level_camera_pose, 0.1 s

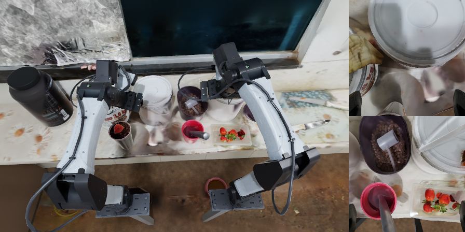R 155 551 451, -4 89 46, 100 0 9, 98. L -178 586 450, 17 83 53, 96 -1 -29, 88. Camera 836, -1 84 54, 100 1 0
R539638363496589546600500509098 L456646362517583553596499471088

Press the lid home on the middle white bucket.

L454644359523577559593501463098
